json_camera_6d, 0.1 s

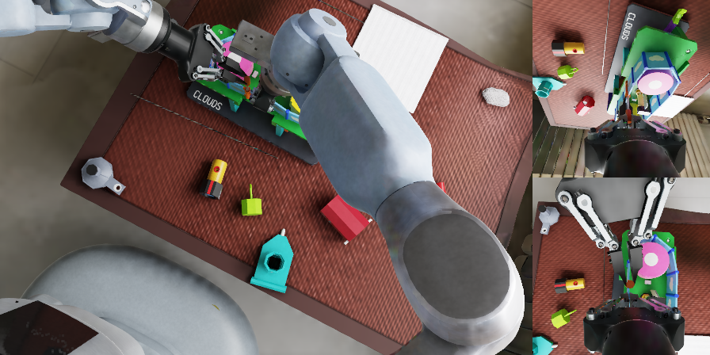R -15 -143 1016, -23 5 97, 41 -90 14, 3. L -38 -161 957, 68 27 68, 23 -96 15, 9. Camera 1118, 0 -15 -99
{"right": {"position": [-0.015, -0.143, 1.016], "rotation": [-0.883, -0.431, -0.186, 0.410, -0.901, 0.140], "gripper": 0.003}, "left": {"position": [-0.038, -0.161, 0.957], "rotation": [-0.692, -0.054, 0.720, 0.231, -0.961, 0.151], "gripper": 0.009}}

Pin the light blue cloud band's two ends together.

{"right": {"position": [-0.015, -0.143, 1.016], "rotation": [-0.884, -0.429, -0.186, 0.408, -0.902, 0.139], "gripper": 0.000}, "left": {"position": [-0.039, -0.161, 0.964], "rotation": [-0.695, -0.056, 0.717, 0.229, -0.962, 0.148], "gripper": 0.000}}
